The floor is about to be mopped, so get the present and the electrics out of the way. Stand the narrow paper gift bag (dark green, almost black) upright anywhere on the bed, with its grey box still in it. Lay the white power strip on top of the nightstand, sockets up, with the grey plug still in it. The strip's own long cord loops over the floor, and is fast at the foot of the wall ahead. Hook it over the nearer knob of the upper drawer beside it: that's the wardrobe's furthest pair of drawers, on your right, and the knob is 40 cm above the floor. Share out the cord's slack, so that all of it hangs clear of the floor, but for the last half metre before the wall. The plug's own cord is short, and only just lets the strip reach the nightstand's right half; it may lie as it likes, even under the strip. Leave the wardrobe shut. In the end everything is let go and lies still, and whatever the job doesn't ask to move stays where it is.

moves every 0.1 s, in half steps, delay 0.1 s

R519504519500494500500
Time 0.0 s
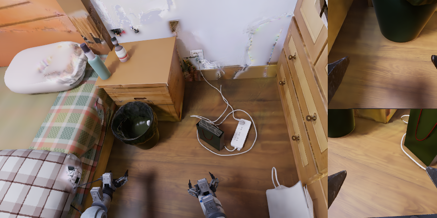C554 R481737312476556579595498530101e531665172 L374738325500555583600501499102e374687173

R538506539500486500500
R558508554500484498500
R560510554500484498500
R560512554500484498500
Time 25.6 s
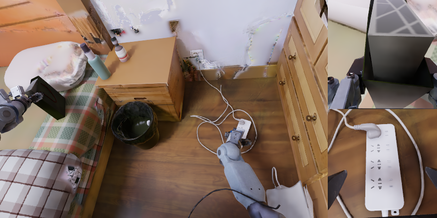C554 R547771375535571561587500450100e539688244 L294642401471553580594500533050e312593251

hold
hold
R501514506504500499500 L500504498500500500526
R504528511509500497500 L500504500500500500526
R504550513509500493500 L500504500500500500540
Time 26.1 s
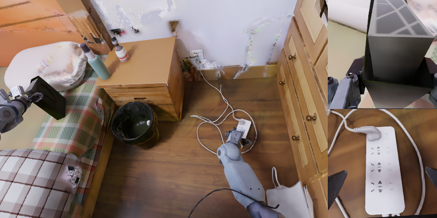C554 R548772376536569562586501449100e538688245 L294642401472553580594500533059e312593251

R506562515510500491500 L500504498500500500534
R506564515509500493500 L504496487500500500523
R510558512507500495500 L508486473500500500511
R513548510 L513472458
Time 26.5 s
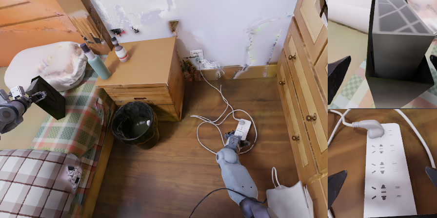C554 R549783381539562568586501449100e531691250 L295641399472552580594500533101e311593248

R512542512501500496500 L518466450
R512536514 L525462449
R508536511 L524458451
R507522505498500500460 L524452451
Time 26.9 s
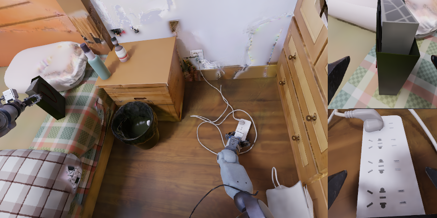C554 R551790384540560569586500449100e526691256 L298634389471553580594500534101e308593239

R504510499498500500460 L522448451
R500502498500498500460 L518456462e495492467
R498502500500498500460 L518458466e497490471
R498502500500498500460 L512462463
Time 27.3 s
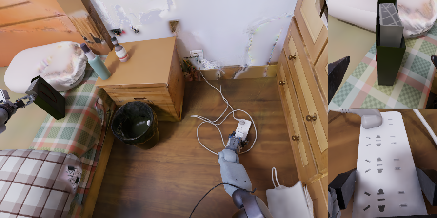C554 R551791384540561568586500449071e525691258 L301626381472552580594500533101e307593233

R498502500500498500460 L511464467
R498502500500500500460 L510470475
L507478483
L504482487
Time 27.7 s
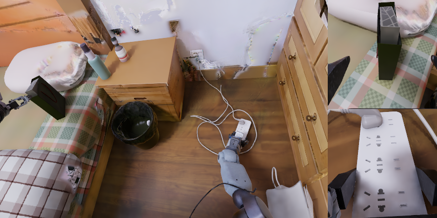C554 R551791384540560569586500450071e525691258 L303619375472552580594500533101e306593228

L504486487e502488488
L504484487e502484488
L502488488
L506488491
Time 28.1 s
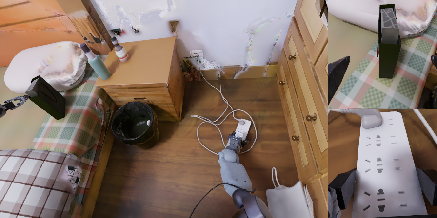C554 R551791384540560569586500449071e525691258 L304617373472552580594500533101e306592226

L504490490
L502490488
L501494492
L501496496e503486494
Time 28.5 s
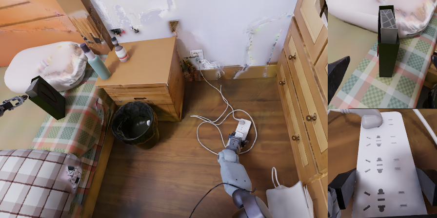C554 R551791384540560569586500449071e525691258 L304615371472553580594500533101e306591225

Le505484497
hold
hold
hold
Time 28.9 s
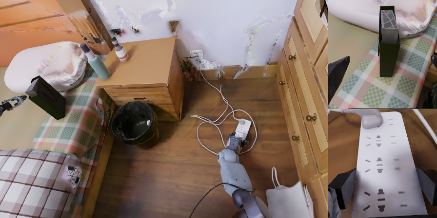C554 R551791384540560569586500449071e525691258 L304615371471552580594500534101e306590224

hold
hold
R500478500
R500458500
R503424505
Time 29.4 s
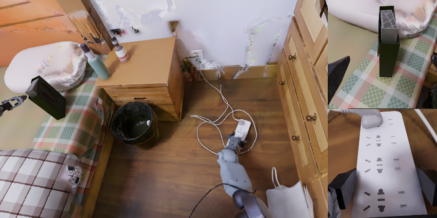C554 R550791382540562568586499449071e526691256 L304615371472552580594500533101e306590224

R508400513
R498388522506498499490
R488392522506496501490
R476388524506494501490
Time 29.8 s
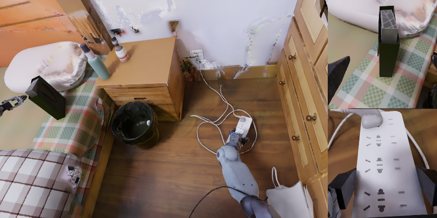C554 R550776382540562567586499450071e534689250 L304615371472552580594500533101e306590224

R471382528504494499490
R458378536506490499490
R451376541506490499490
R449378540504490499490e501498508
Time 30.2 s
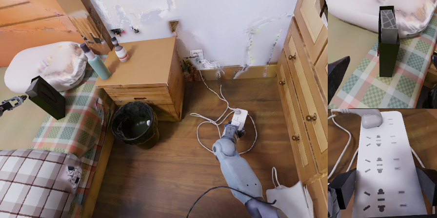C554 R541754386536563569589499455071e538687248 L304615371472552580594500533101e306590224

R444376544506488501490e497498516
R444374544508490501490
R447376542506490499490
R447376542506490499490
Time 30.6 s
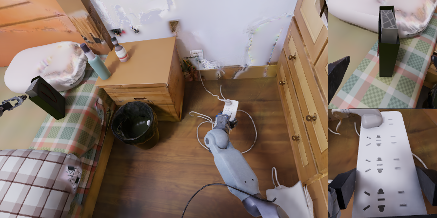C554 R531737391531563571592499461071e539686251 L304615371472552580594500533101e306590224

R445374542506490501490e518474550
R445376540506488501490e523466556
R449374540507488497490
R445378538506490499490
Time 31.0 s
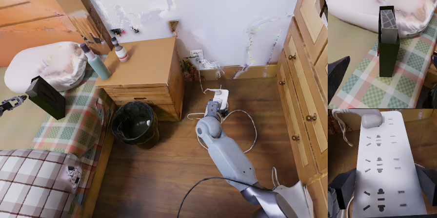C554 R519717397525563574595500469071e540682260 L304615371472552580594500533101e306590224

R443380537506490499490e502468563
R443378537506488499490e509456568
R449376536505488497490
R445380538504490499490
